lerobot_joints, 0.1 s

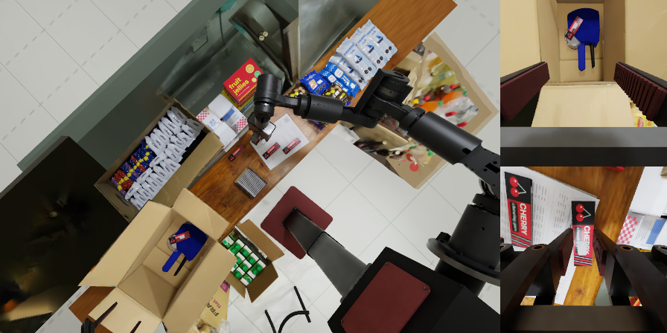R joints -31 67 67 -55 48 100 -63, 587 -217 25, 0 -1 -100, 100 8 0, 25. L joints 19 40 -84 -60 -76 124 60, 529 508 291, 1 -35 -94, -100 -4 0, 83. Camera 502 -50 980, 3 -4 -100, -77 -63 0
{"right_j1.pos": -30.6, "right_j2.pos": 67.3, "right_j3.pos": 66.7, "right_j4.pos": -54.9, "right_j5.pos": 47.8, "right_j6.pos": 100.2, "right_j7.pos": -63.0, "right_grip.pos": 30, "left_j1.pos": 19.1, "left_j2.pos": 40.0, "left_j3.pos": -83.7, "left_j4.pos": -60.0, "left_j5.pos": -75.8, "left_j6.pos": 123.8, "left_j7.pos": 60.2, "left_grip.pos": 96}

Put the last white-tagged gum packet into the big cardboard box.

{"right_j1.pos": -27.4, "right_j2.pos": 66.7, "right_j3.pos": 67.4, "right_j4.pos": -56.2, "right_j5.pos": 48.7, "right_j6.pos": 104.5, "right_j7.pos": -61.7, "right_grip.pos": 19, "left_j1.pos": 19.1, "left_j2.pos": 40.0, "left_j3.pos": -83.7, "left_j4.pos": -60.0, "left_j5.pos": -75.8, "left_j6.pos": 123.8, "left_j7.pos": 60.2, "left_grip.pos": 100}
